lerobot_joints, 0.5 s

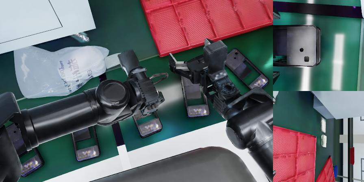R joints 21 -23 8 -114 -20 19 -8, 450 -233 153, 92 13 -36, 14 -99 0, 107. L joints -53 11 -96 -81 143 5 73, 325 -67 59, 0 1 -100, 11 -99 -1, 92. Camera 145 0 907, 27 -8 -96, -27 -96 0
{"right_j1.pos": 21.0, "right_j2.pos": -22.5, "right_j3.pos": 7.5, "right_j4.pos": -114.5, "right_j5.pos": -20.5, "right_j6.pos": 19.2, "right_j7.pos": -8.1, "right_grip.pos": 100, "left_j1.pos": -53.2, "left_j2.pos": 10.5, "left_j3.pos": -96.2, "left_j4.pos": -80.9, "left_j5.pos": 142.7, "left_j6.pos": 5.4, "left_j7.pos": 73.5, "left_grip.pos": 86}

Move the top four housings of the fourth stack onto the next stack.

{"right_j1.pos": 17.4, "right_j2.pos": -21.5, "right_j3.pos": 8.2, "right_j4.pos": -126.0, "right_j5.pos": -26.7, "right_j6.pos": 46.4, "right_j7.pos": -15.9, "right_grip.pos": 94, "left_j1.pos": -55.6, "left_j2.pos": 24.7, "left_j3.pos": -94.0, "left_j4.pos": -96.9, "left_j5.pos": 143.8, "left_j6.pos": 5.7, "left_j7.pos": 76.4, "left_grip.pos": 86}
